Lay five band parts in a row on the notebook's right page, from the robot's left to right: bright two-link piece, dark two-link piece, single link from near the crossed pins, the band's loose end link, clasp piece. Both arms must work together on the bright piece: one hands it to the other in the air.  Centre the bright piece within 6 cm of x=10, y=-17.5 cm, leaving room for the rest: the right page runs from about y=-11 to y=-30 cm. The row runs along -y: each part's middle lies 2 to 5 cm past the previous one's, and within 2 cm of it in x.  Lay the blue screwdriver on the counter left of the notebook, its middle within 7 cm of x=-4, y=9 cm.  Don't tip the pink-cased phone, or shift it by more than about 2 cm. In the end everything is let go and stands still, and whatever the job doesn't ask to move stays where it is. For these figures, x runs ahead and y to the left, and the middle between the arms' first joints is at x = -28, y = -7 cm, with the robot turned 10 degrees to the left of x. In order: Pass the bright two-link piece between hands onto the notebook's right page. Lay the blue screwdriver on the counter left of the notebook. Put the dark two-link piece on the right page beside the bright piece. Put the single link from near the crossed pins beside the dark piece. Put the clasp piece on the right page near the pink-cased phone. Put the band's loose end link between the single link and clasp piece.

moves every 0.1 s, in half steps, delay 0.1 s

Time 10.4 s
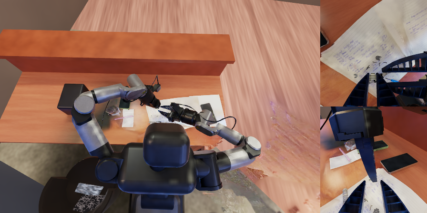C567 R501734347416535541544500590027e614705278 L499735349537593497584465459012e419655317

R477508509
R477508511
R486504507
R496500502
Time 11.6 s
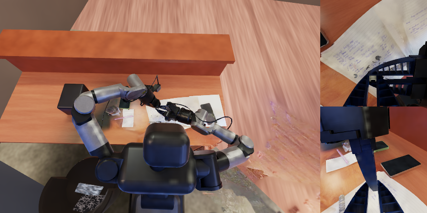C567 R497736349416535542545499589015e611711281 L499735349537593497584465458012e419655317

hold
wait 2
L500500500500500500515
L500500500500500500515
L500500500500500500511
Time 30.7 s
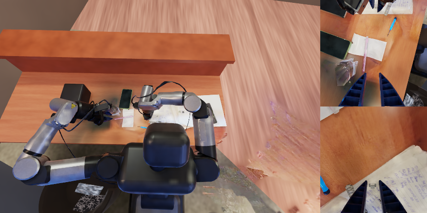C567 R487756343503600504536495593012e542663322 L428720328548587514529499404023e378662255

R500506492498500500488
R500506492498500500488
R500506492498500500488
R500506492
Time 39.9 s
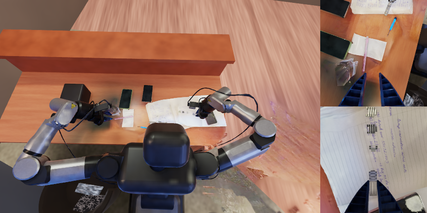C567 R568753344480598503520501598015e613662289 L428720328548587514529499404023e378662255

R500502500500500500505
hold
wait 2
R498482500
R496466500
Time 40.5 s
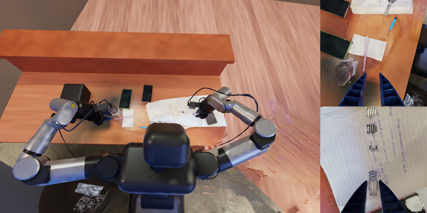C567 R568753343480598503520501598021e612662289 L428720328548587514529499404023e378662255

R468458494502498498500
R441462486504496494500
R407476474504490492500
R390488469505488490500
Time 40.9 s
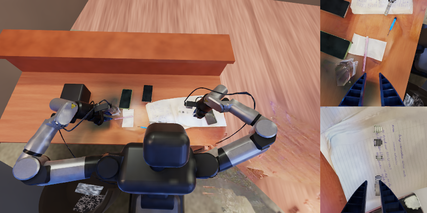C567 R560746341483599504520500598021e610660291 L428720328548587514529499404023e378662255

R384494465505488488500
R384494465505488488500
R384494465505486490500e421500577
R386494465505488490500e407500574
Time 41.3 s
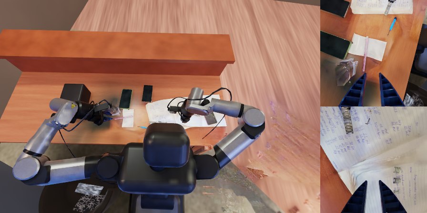C567 R534745334492600506513495599021e596658306 L428720328548587514529499404023e378662255

R400496470503490490500
R413500475503488490500
R443510486504494496500
R468520494
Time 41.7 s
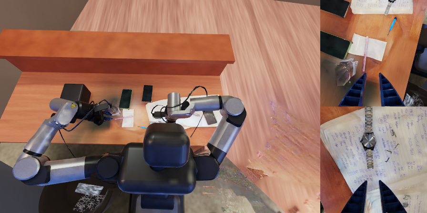C567 R518746329497600507508493599021e581658316 L428720328548587514529499404023e378662255

R490516495e482488503
R498506496e490484499
R504498502
hold
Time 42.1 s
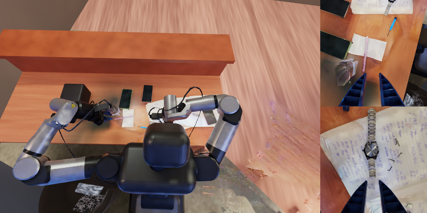C567 R516748328497600508507492599021e577657317 L428720328548587514529499404023e378662255

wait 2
R500518500498498498500
R500536500498496498500
R500536498
R500530498
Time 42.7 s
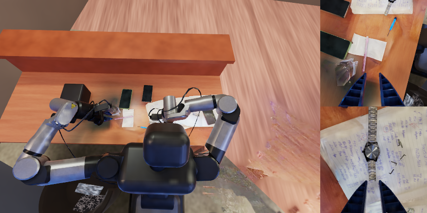C567 R516752328498600508506493600021e576658318 L428720328548587514529499404023e378662255

R500516500
R500506500
hold
hold
R500504498500500500479
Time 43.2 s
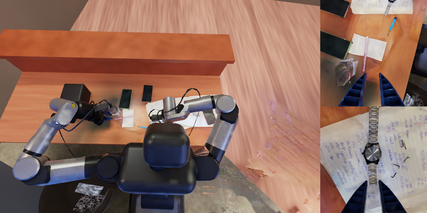C567 R516754328498600508505493600021e576660319 L428720328548587514529499404023e378662255

R500504498500500500479
R502504496498500500488
R502504496498500500488
R502504496498500500488
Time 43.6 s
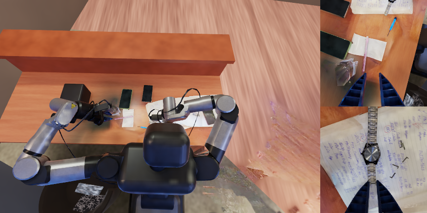C567 R516754329498600508505492600012e576660319 L428720328548587514529499404023e378662255

R502504496
R502504496
R502504496
R502504496
R502504496
R502504496
R502504496
R502504496
R502486496
R502468496
R519452513502502504490
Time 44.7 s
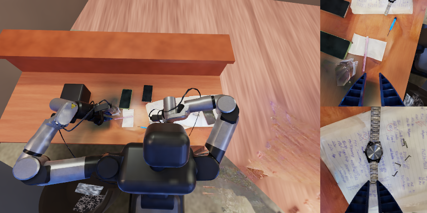C567 R516752328498600506505494600012e579659317 L428720328548587514529499404023e378662255

R541446523502504506490
R576466533499508510490
R596488542497510512490
R612502541495514512490
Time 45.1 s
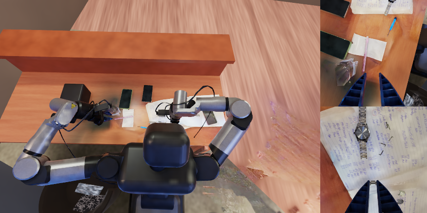C567 R530745334492599506508495600012e592657308 L428720328548587514529499404023e378662255

R612502543497514514490
R610502543497514514490
R606502541497516512490
R582518531498514508490
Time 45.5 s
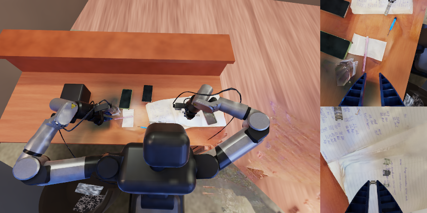C567 R549745341483599505514498599012e606659297 L428720328548587514529499404023e378662255

R561534524498510506490
R531538510498504504490
R514534503
R502518500
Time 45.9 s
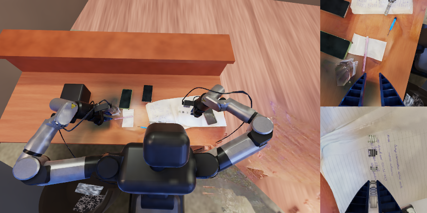C567 R559750345480598505519499598012e610661293 L428720328548587514529499404023e378662255

R500506500
hold
hold
R502502500500500500514
R502502500500500500509
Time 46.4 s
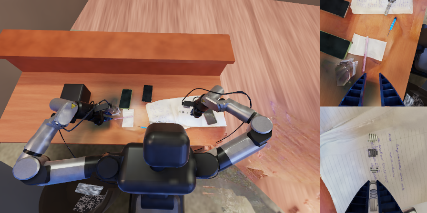C567 R559752345480598505519499598013e610662293 L428720328548587514529499404023e378662255

R500500500500500500506
hold
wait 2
R500482500
R500464500
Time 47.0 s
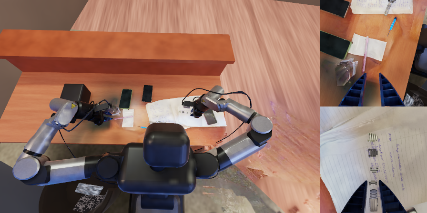C567 R559752345480598504519500598021e610662293 L428720328548587514529499404023e378662255

R510440499502500502500
R522426493502500504500
R541434487503502510500
R553448479505502516500
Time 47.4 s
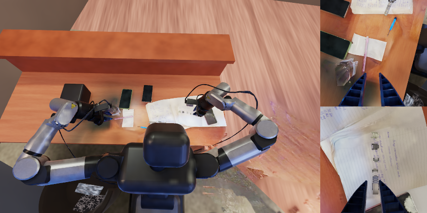C567 R563739343476597504518500598021e612658286 L428720328548587514529499404023e378662255

R551468479501502512500
R539478484502502508500
R516488493
R506496498
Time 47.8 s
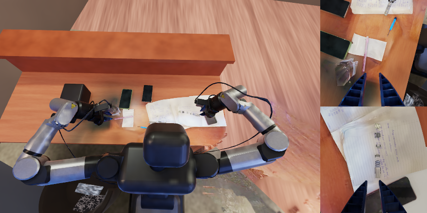C567 R571734340470595506519500598021e616657277 L428720328548587514529499404023e378662255

hold
hold
hold
hold
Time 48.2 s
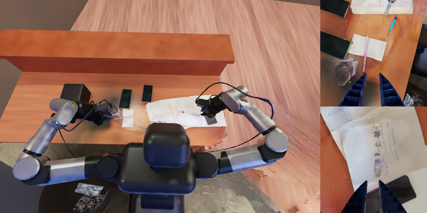C567 R571734340470595506519500598021e616657276 L428720328548587514529499404023e378662255

hold
hold
hold
hold
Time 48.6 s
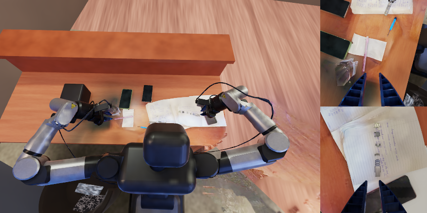C567 R571734340469595506519500598021e616657276 L428720328548587514529499404023e378662255

hold
hold
hold
hold
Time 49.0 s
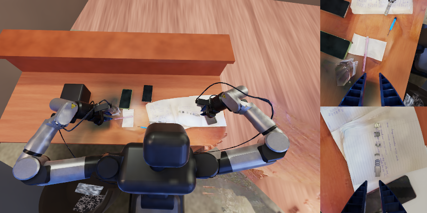C567 R571734340469595506519500598021e616657276 L428720328548587514529499404023e378662255

done
